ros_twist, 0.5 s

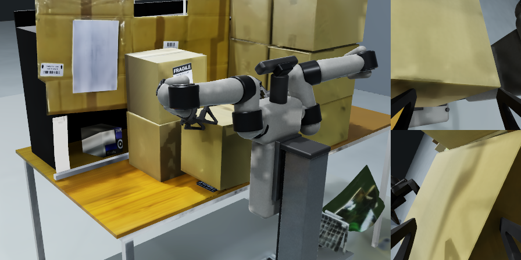R 291 -160 323, 45 84 -30, 39 -49 -78, 90. L 231 94 316, -38 -75 -54, -87 8 49, 89. Camera -981 1166 885, 72 -60 -34, -64 -77 0

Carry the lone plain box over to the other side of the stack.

right_twist: {linear: {x: 0.028, y: 0.246, z: -0.005}, angular: {x: 0.23, y: -0.10, z: 0.43}}
right_gripper: {position: 0.089}
left_twist: {linear: {x: -0.040, y: 0.208, z: 0.004}, angular: {x: 0.07, y: 0.08, z: 0.88}}
left_gripper: {position: 0.089}
